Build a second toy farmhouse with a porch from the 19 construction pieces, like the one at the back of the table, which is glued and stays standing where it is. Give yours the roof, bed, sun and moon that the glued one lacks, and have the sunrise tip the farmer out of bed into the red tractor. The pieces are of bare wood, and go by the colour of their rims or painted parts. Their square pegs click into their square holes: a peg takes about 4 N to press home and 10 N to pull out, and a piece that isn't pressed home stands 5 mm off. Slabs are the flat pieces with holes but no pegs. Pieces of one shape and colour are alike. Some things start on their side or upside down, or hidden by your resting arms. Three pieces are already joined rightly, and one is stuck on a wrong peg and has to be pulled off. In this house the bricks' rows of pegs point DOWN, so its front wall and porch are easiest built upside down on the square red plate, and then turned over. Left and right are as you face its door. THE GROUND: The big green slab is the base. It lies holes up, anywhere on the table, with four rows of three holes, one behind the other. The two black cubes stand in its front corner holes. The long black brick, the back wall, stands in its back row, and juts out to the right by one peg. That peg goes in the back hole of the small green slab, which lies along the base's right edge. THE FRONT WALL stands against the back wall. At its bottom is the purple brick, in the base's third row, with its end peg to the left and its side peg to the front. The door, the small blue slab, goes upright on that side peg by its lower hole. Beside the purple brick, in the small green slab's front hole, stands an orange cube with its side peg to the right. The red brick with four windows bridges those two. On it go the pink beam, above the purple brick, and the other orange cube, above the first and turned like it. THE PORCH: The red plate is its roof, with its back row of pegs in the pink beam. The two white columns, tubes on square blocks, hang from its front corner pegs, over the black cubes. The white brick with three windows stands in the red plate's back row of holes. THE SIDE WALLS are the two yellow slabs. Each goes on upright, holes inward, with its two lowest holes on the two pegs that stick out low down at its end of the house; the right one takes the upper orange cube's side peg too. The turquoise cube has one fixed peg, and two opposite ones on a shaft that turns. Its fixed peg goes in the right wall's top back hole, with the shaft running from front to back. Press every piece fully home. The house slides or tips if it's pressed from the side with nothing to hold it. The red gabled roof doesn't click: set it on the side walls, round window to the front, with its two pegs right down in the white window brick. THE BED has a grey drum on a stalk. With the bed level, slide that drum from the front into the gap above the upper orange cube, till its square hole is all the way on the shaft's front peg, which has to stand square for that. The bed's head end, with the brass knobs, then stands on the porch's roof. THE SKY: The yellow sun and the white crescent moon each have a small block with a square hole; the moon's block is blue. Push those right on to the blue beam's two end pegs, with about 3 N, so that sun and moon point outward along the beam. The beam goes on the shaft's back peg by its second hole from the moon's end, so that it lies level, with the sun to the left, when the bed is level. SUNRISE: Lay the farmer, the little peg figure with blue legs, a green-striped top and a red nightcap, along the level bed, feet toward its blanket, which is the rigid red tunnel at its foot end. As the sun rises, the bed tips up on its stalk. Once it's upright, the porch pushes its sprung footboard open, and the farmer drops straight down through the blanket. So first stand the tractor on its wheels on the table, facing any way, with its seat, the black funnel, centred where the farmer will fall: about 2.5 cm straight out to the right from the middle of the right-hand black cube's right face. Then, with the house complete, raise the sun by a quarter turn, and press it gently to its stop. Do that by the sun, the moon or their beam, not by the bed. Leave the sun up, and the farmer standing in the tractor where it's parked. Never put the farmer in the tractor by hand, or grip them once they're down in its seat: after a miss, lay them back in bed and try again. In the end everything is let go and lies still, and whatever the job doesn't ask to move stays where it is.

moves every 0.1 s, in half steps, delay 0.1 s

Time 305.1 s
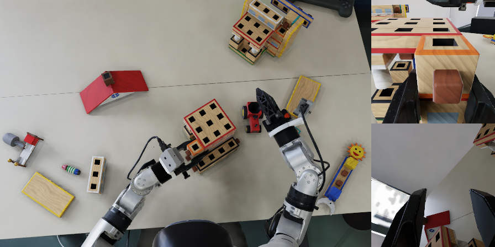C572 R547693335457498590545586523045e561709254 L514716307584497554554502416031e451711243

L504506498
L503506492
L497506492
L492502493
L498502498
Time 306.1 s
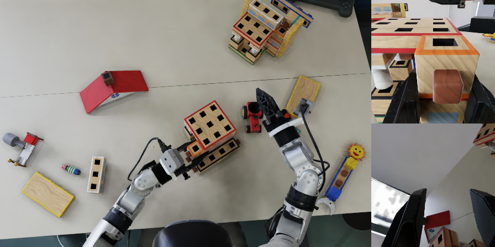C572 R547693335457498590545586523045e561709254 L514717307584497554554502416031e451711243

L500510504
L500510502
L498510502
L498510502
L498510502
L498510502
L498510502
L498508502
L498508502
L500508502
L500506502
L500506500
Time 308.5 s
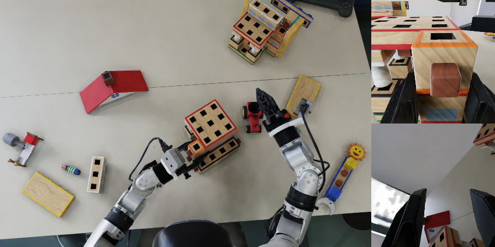C572 R547693335457498590545586523045e561709254 L515719308583499555555501417043e452712243

L500488498
L500488500
L500488500
L500490500
L500492500
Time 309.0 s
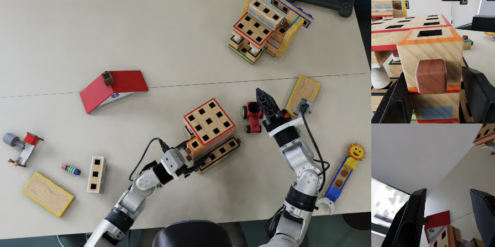C572 R547693335457498590545586523045e561709254 L515718307584498555555502416043e452712243

L500496500
hold
hold
L486498493
L475500484
L469498482
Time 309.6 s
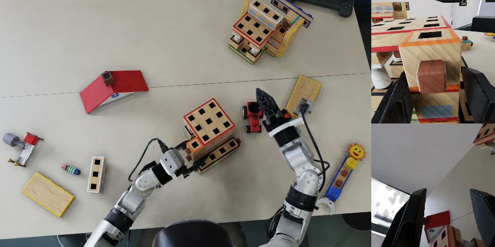C572 R547693335457498590545586523045e561709254 L513718307584498555555502416043e451711242

L481494489
L485494491
L485498491
L483498491
L485498491
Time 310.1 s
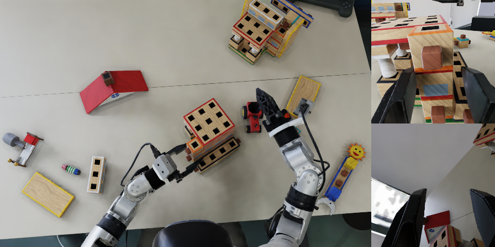C572 R547693335457498590545586523045e561709254 L509718304584497555555503416044e448711239

L485498491
L483500491
L486500493
L492498495
L496498500
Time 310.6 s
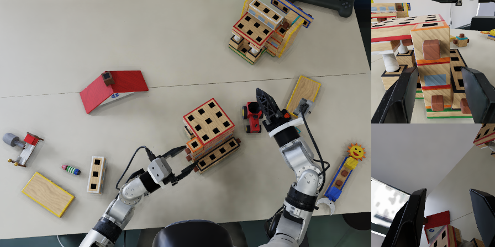C572 R547693335457498590545586523045e561709254 L507718302584497554555503416044e446710237

L496500500
L496500500
L496500500
hold
hold
hold
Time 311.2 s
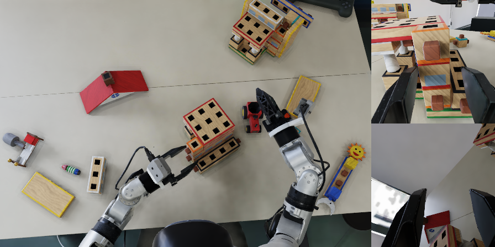C572 R547693335457498590545586523045e561709254 L506718302584497555555502416044e444709235

hold
L473504490490488505500
L447504478481478511500
L430498471477472514507
L430490473479472512507
L451488482485480507500
L449490484485480507500
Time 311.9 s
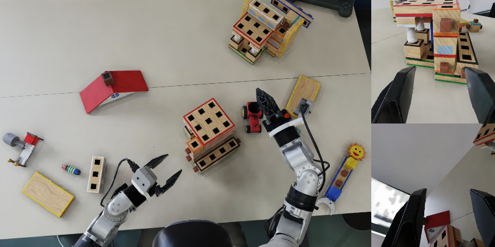C572 R547693335457498590545586523045e561709254 L494719296573513567568496426050e437702226

L439492481485476507500
L441496480485480509500
L439492483487480507500
L431492481485476509500
L437494483485478509500
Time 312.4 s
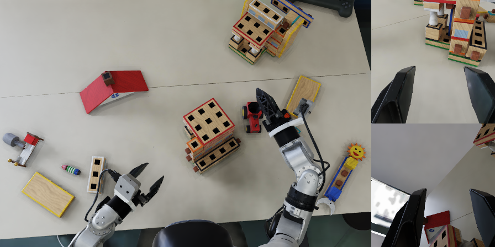C572 R547693335457498590545586523045e561709254 L481719291561527574578492438050e431692218

L435490485487478509500
L427492487485476511500
L437492489489480509500
L434488493489478509500
L425492490487474511500
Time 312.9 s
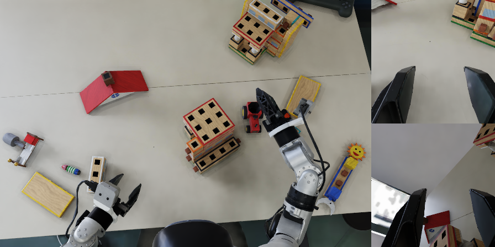C572 R547693335457498590545586523045e561709254 L466719286545542579588491454050e428678212

L438498491487478511500
L440494500489478511500
L440500498485478513500
L444508494485480511500
L452504502487480511500
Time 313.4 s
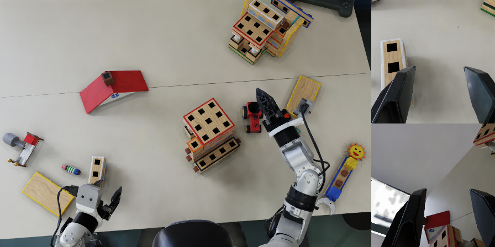C572 R547693335457498590545586523045e561709254 L455719283530554579595492469050e428670209

L454508503487480511500
L456512499485480511500
L464510499489484509500
L470510500489486509500
L472512502489486507500
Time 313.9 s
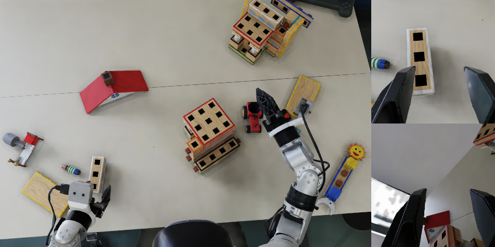C572 R547693335457498590545586523045e561709254 L448720283517561577598496481050e427667210

L474512502489486507500
L474514502489486507500
L472514504489486509500
L474512504491488507500
L478510500494490506500
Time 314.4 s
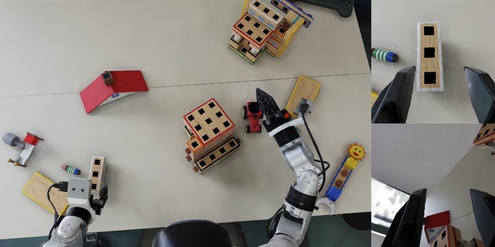C572 R547693335457498590545586523045e561709254 L445722284510567573599498489050e426666213

L480508499496492504500
L482504501498496504500
L484504501
L484502501
L488500501
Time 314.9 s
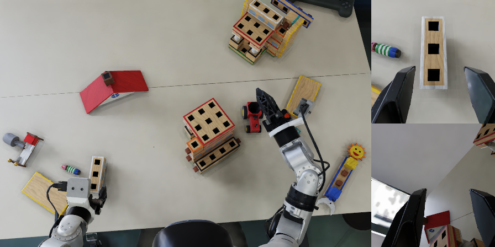C572 R547693335457498590545586523045e561709254 L443723283507569572600499492050e426666214

L492500501
L494502500
hold
hold
hold
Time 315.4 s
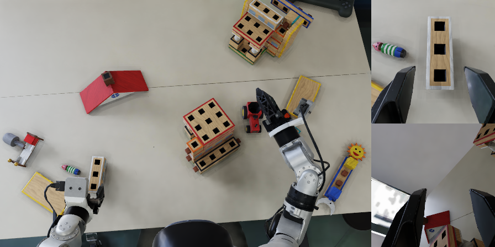C572 R547693335457498590545586523045e561709254 L442723284506569572600500492050e426666215

L500506506
L501512512
L503518514
L501520514
L501522512
L501522512
